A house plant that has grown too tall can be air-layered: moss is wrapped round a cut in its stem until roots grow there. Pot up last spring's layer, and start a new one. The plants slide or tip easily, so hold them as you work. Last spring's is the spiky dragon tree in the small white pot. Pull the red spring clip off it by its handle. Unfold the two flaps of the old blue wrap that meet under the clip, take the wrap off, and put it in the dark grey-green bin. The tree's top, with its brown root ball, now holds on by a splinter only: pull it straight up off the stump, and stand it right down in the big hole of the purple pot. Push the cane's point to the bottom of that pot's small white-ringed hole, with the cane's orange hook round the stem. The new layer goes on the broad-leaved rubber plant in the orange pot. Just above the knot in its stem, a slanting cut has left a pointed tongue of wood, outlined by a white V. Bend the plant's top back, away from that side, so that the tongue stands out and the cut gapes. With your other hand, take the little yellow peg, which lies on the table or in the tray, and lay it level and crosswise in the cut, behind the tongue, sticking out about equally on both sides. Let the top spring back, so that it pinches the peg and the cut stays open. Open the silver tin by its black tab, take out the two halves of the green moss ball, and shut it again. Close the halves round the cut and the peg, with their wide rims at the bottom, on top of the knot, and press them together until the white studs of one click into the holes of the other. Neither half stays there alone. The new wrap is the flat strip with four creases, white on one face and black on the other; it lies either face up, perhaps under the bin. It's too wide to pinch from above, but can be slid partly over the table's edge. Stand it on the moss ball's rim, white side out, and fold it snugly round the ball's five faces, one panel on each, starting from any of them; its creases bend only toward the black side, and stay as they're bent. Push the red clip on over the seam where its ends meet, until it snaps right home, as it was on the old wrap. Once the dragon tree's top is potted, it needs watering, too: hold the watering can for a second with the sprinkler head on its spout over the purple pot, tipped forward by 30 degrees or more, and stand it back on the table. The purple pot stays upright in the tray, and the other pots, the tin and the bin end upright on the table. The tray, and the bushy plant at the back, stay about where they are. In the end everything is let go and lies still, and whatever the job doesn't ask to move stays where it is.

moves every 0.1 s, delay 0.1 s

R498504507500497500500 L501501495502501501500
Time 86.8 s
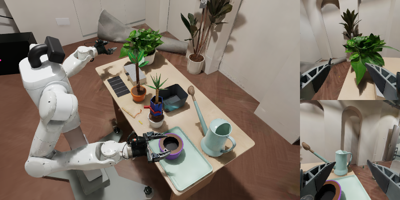C548 R518710369598499519519494402082e376715351 L427720591569516571570510430083e338725480

R496509515500494500500 L503501491504502503500
R493516523500491501489 L505503485506504505500
R492519528500489501489 L506502481508506506500
R492520528500490501494 L505503481508506506500
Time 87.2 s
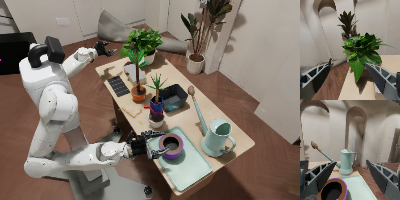C548 R516715377595499531531495405072e376714350 L428721585571515569566521427083e335724479

R492520529501490501488 L506502481508506506500
R491520531501488501488 L506503481508506506500
R491521530500488501494 L507503480508506506500
R495514519500493501500 L505502487505504504500
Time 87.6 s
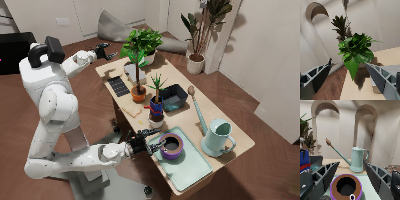C548 R513723390589500545545496411061e377714349 L430722578575513564557535426083e329722477

R495513520500492501488 L504501487506504504500
R493515528500489500488 L505501484508505506500
R492519531501488500494 L506504481508506507500
R495512521501492500500 L504501488505505504500
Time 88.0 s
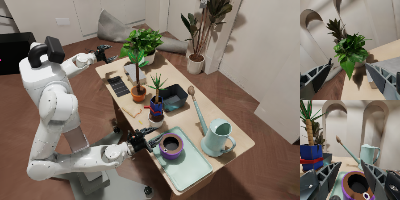C548 R510729400582500557557497418050e380715347 L432723572579512560549547426083e325720477

R495512520500493501500 L504502488505505504494
R492515528500490500500 L505502485508506505494
R491519532501488500500 L506503481508506506500
R495512520500492500500 L504502488505504504500
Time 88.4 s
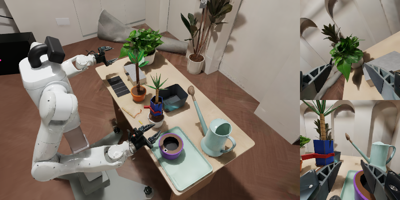C548 R507735410574500568568498426050e384716347 L434724566582513556540557428077e322717477

R496511520500493500500 L504501488505505504495
R494515528501490500500 L505502485507506505495
R492519532501488501500 L506503481508506506500
R496511520500492500500 L504502487506504504500
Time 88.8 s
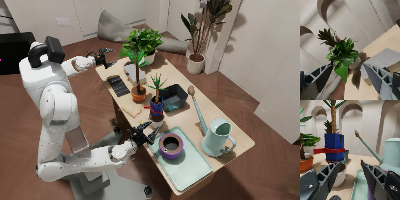C548 R504742420564500577577499436050e390718348 L436724560585513551531566431073e318715478

R497511520500492500500 L504502487506505504500
R496516527500489500500 L505502483508507506500
R496518530501489501500 L506502481508507506500
R498513524501491500500 L507503477510508507492
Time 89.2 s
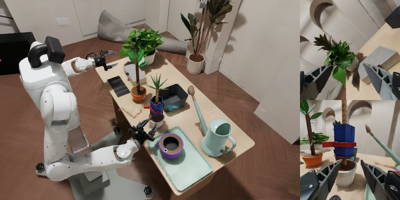C548 R502748429553500585585500447050e396720349 L438725554588515545520575437073e315712480

R499510519500493500500 L508504473512510509492
R501505510500496500500 L509504471513510509492
R501501504 L510503471513510509495
L510504470512511509494
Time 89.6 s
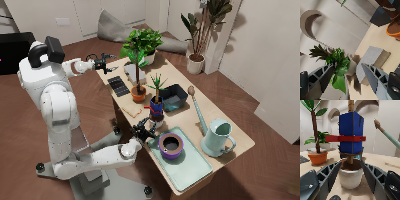C548 R502751434548500588588500452050e401722351 L441727543592519536501587451062e312708483

L510504471513511509500
L511504472513511508494
L512503471513511508495
L512503471514510508493
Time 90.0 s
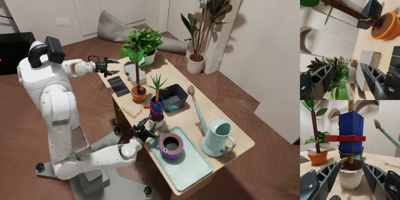C548 R502751434547500588588500453050e401722351 L445728532594524526484594471055e310705489

L513503471514510508495
L514503471513511507494
L514501472513511506495
L514502473514511507493
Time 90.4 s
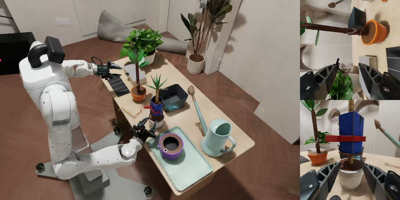C548 R502751434547500588588500453050e401722351 L450729520594530517471595494047e312703497

L514501472514511507495
L515500472514511506494
L516500472514511505500
L516500473514511505494
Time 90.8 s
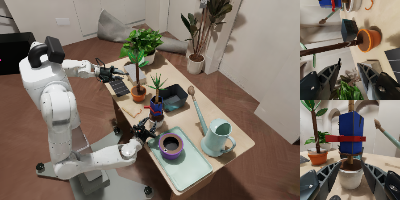C548 R502751434547500588588500453050e401722351 L457730509593536510463591520039e317703505

L516501473514511506495
L516500472514511506494
L516499472514512505500
L517498472514512504500
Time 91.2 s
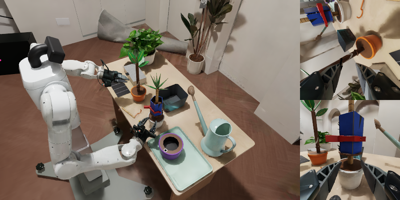C548 R502751434547500588588500453050e401722351 L462730500591541504461582541033e325704511

L517499474514511504500
L517499473514511505500
L516499473514512505500
L516497472514512504500
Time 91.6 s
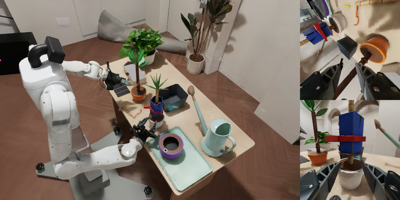C548 R502751434547500588588500453050e401722351 L470730488588548498465566567032e338709514

L516498473514511505500
L516498471513511505500
L516497471514511504500
L514497470514511505500
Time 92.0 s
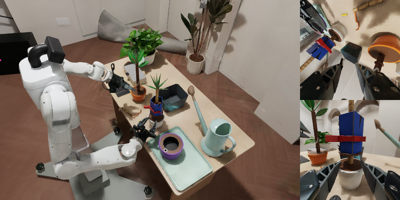C548 R502751434547500588588500453050e401722351 L475729478584555496472550582032e351713514

L514497469514511505500
L515497468514511505500
L514498468514511506500
L513498467513511505500
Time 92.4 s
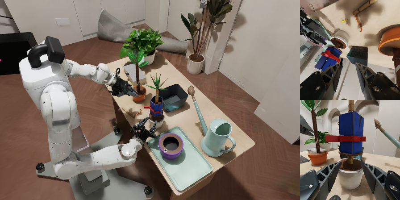C548 R502751434547500588588500453050e401722351 L481728464577563495484526595032e369716510

L512498470512510504500
L508499478508507504500
L507499483507505503500
L506501485507504503500e525489501
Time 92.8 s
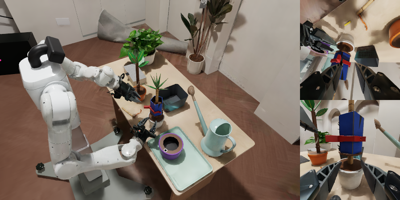C548 R502751434547500588588500453050e401722351 L485728454573568496494512599032e382715506

L505501485505504502500e524486505
L505500490505503501500
L503501491504503502500
L502500493503502502500e514489504
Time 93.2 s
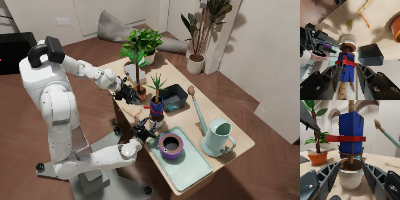C548 R502751434547500588588500453050e401722351 L486728450571570497498506600032e389712506

L503500495503501501500e514486508
L503500496503502501500
L502502495503502501500
L503500494503502501500
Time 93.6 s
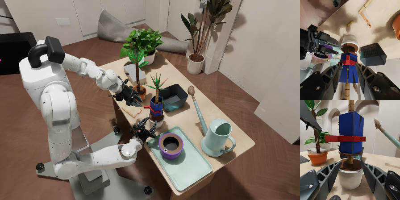C548 R502751434547500588588500453050e401722351 L487728447570572498501502600032e395708507

L502500496e510490504
Le506491506
L500501502
L499502501
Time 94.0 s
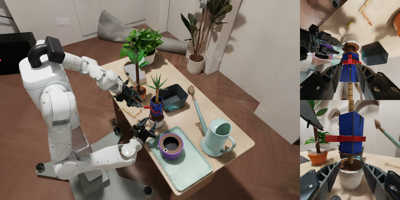C548 R502751434547500588588500453050e401722351 L488728445569572498503500600032e397706507

hold
hold
hold
R501500503500500500483
R503501506500500500483
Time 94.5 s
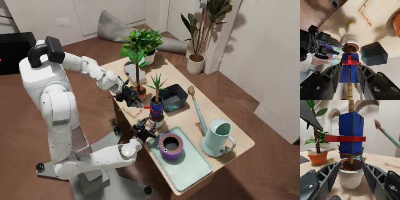C548 R502751434547500588588500453046e402722352 L488728446569572498503500600032e397706507

R506501512500499500491 L505506501500499500491
R509502516 L510512501500498500491e506493503
R511500519 L510513500500498500495e507492503
R511500519 L510510501
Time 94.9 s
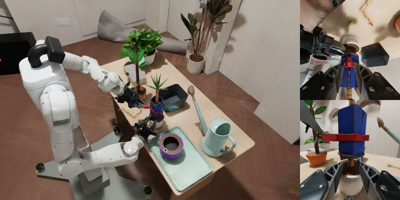C548 R504751439546500589589500454033e405723354 L490731446569572499501500600024e398705508

R510499519 L509510500
R510499518 L509509500
R507499514 L506505500500500500478
R505499509 L502501500500500500478
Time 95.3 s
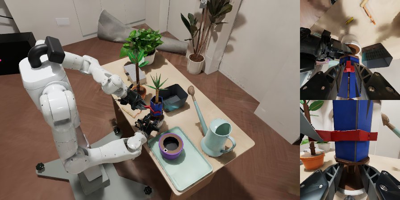C548 R508751447546500589589500454033e409725359 L493735446569572500500500600010e399704507

R503501504500500500476 L501498499500500500491
R501501501500500500476 L501498500500500500492
R500500501500500500488 L501498499500500500492
R500500501500500500489
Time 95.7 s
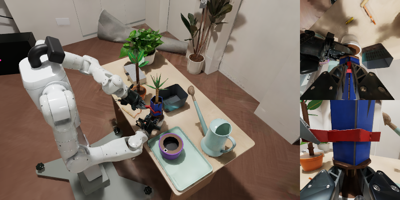C548 R509751448546500589589500454022e410725360 L493735446569572500500500600010e399704507

R500500500500500500489
L499499500
L496499500
L492500500
L488501500
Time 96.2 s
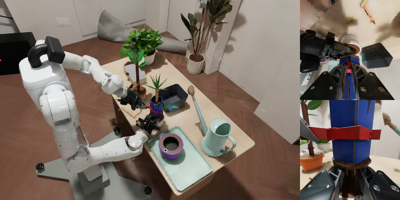C548 R509751448546500589589500454022e410725360 L493734446570572500500500600010e399704508

L484502500
L482502499
L477503498e490499509
L472503498e488499511
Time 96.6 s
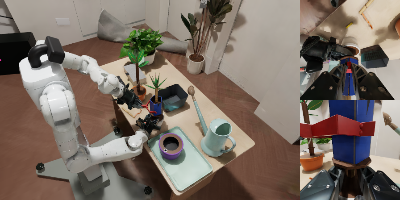C548 R509751448546500589589500454022e410725360 L486734447570572500499500600010e395705510

L467502498
L465502500
R500500500500500500515 L466509505
R500500500500500500515 L468514511499499501492
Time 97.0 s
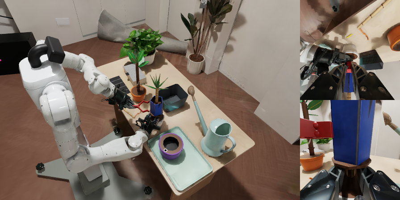C548 R509751448546500589589500454025e410725360 L473735447570572500500500600010e388706514

R500500500500500500511 L478512509
R499500497 L483514511499499502492
R497500494 L483519518499498502492
R496501492 L480525523499498503492
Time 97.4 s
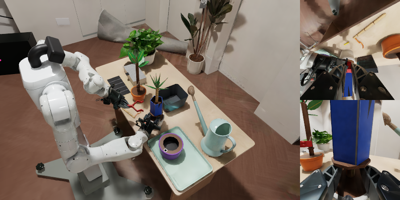C548 R509751447546500589589500454035e410725360 L465742454568573501497501600010e379705519

R496501495 L487515513
R494500491 L487515514500498502492
R491500486 L484519517
R490501482 L480525522500498502492
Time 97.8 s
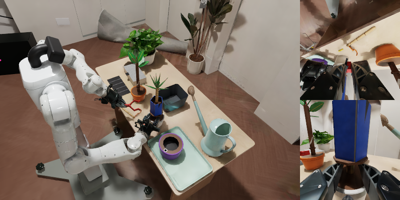C548 R507751444546499589589500454035e408725357 L460749461567574502495502600010e370703524

R492501488 L486516514
R494498487499499500500 L485515514500498502492
R493495484498498500500 L481517518499498501492
R493494480497498501500 L476521523500497502492
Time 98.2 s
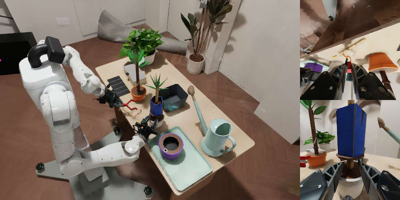C548 R504750438545501589589500455035e405723353 L454755468566575503492503600010e362699528

R494497487 L483513514
R499491489497496500494 L486511516500498501492
R502482488495492501494 L485512523500497500492
R506476485494492500500 L482515531502495501492
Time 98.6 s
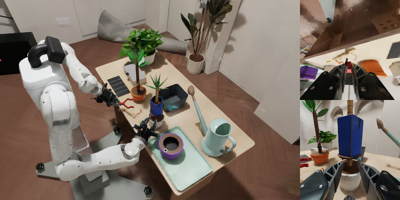C548 R503746433540506592592500460031e407720347 L448760476566575506488502599010e354695531

R510473488492491500488 L487515529502495500492
R514470492491489501489 L492516528501496500492
R515471495493491500494 L494513523501497500492
R516471499493491500492 L497513514
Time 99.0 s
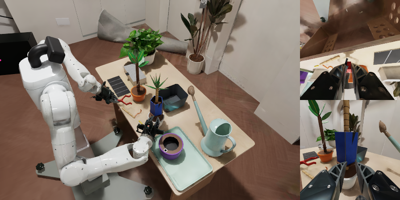C548 R507737429528516595596499471020e415715341 L445765486566575511483501599010e349691532

R517469502492490501493 L498516506
R518470502493492499500 L498515504500499501492
R515471506492491499500 L498511501
R511473510490490501500 L499508499
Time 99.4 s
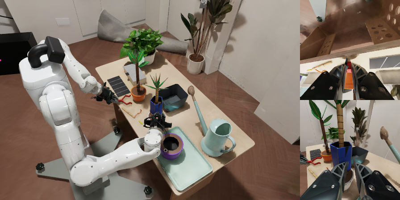C548 R513726430514528595599499486013e431708339 L444770490566574513481500598010e348691532

R511473509492492500500 L499507499
R507481511493494499500 L499504499
R503488513494495500500 L498502499
R501490512495495500500 L498501499
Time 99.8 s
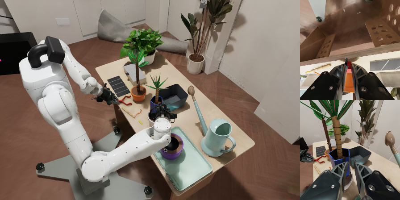C548 R516719434505538592600499495013e442703340 L444772490565574513481500598010e349691532

R501492509495496500500 L499501499
R501494508496497500500 L499501499
R501496505 L499501499
R500498504499498500500 L499501499
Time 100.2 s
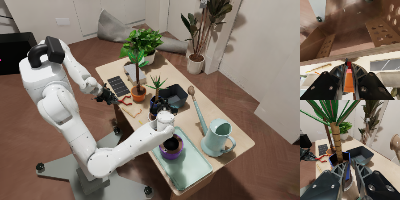C548 R516716438501543590600500499013e447700343 L444772489565575513481500598010e349692532

R498499506498498500500
R498499508497498500500
R498498508497498500500
R499498505
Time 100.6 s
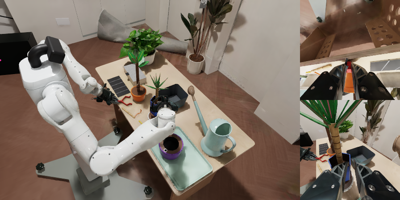C548 R516716440499547588600500502013e449699344 L444772489565575513481500598010e349692532

R499499502
hold
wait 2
R499502502 L500500500500500500516
R499503504 L500500500500500500516
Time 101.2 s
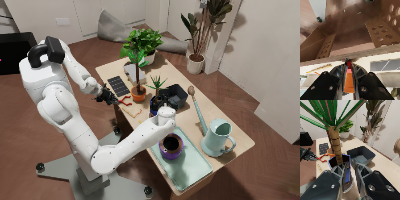C548 R516716441498547588600500502013e450699345 L444772489565575513481500598013e349691532

R499504508 L497497499500500500512
R500505511 L494494499
R500506513 L493487497
R500506512 L494481495
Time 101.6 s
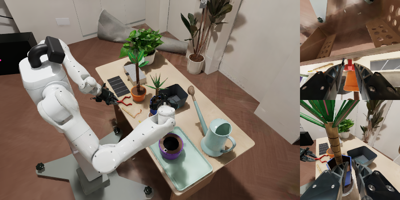C548 R515718445498547588600500502013e451700347 L442769488565575513481500598024e348691532

R499505510 L505476489500503500500
R500504509 L517474486500505499500
R500503506 L519478489500503498500
R500501504 L519480488500503499492
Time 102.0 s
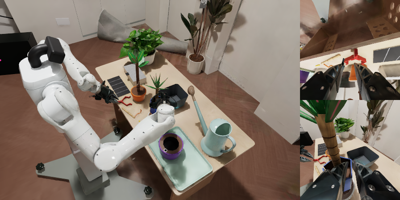C548 R515719448498547588600500503013e451702350 L446761483566575509486500599024e351690533

R501501503 L523479486500504500492
R501501503 L527475484500505498495
L518483491500503498500
R501500500500500500487 L517485491500502499493
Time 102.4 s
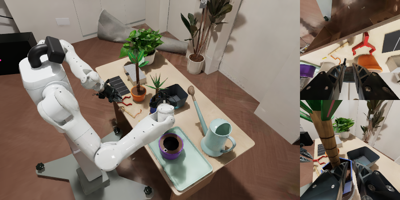C548 R515720449498547588600500503013e451702350 L453754478566574506491501600017e357693532

R501500500500500500487 L521482487501504500493
L527476484501505499500
L518484492e514508495
L518484492500502499500e514508494
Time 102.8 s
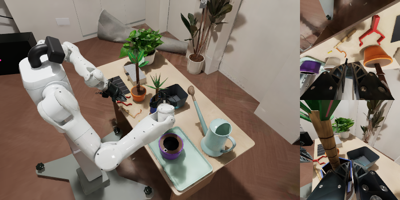C548 R515720449498547588600500502003e451702351 L461747472567575502497500600010e365695530

L521483488500503500500
L527476485500504499500
L517485492
L517485492501502499491
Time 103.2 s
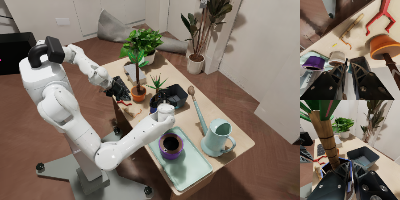C548 R515720449498547588600500502003e452702351 L469740467566575498501501600010e373698527

L521482488501504500491
L527475484500504498500
L517485492
L517486491500502500500
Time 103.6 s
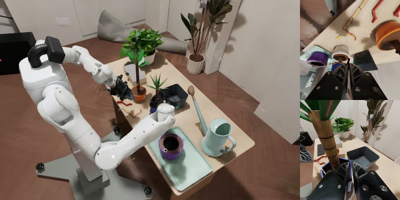C548 R515720449498547588600500502003e452702351 L476733461567574495506501600000e383698524

L522482488501503501500
L528475486501504499500
L517485492
L517486493500502499500e519484499
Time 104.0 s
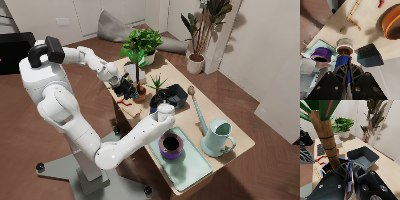C548 R515720449498547588600500502003e452702351 L484727456566575492511500599000e393696521

L521483487500503500500e526479496
L526477485501503499500
L516487491
L518489492501502500500
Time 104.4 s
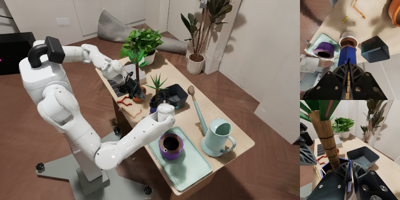C548 R515720449498547588600500502003e452702351 L493719450566574489515501599000e402689518

L522489490501503500500e521480493
L517489492e516479497
L511500499
L510506497
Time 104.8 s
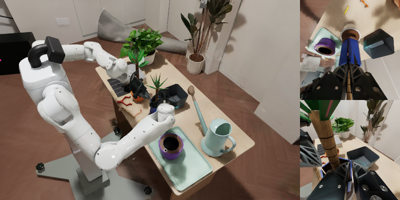C548 R515720449498547588600500502003e452702351 L499717447566574488518500598000e408684516

L511508498
L510509499e505493499
L506508500e504491501
L504504502
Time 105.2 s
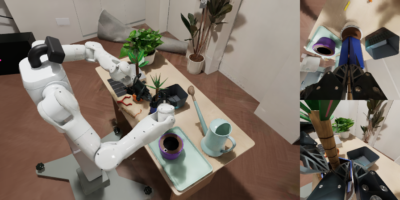C548 R515720449498547588600500502003e452702351 L503720446566574488518500598000e410683515

L502502501500500500515
L500501501500500500515
L498501501500500500525
L497502501500500500516
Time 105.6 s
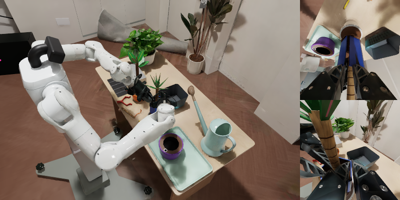C548 R515720449498547588600500502003e452702351 L503720445566574488518500598021e410682515

L495504501500500501523e499494504
L494505502501500501517e499493505
L493506502501500501524
L493506502501500501517
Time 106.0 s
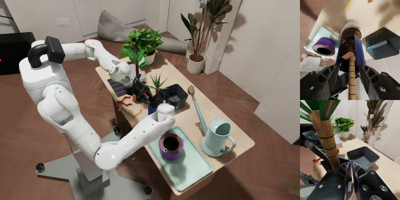C548 R515720449498547588600500503003e452702351 L502720445566574487518500598050e410681516

L493506503501500501517
L494505502500500500510
L496503502500500500509
L497502501500500500505
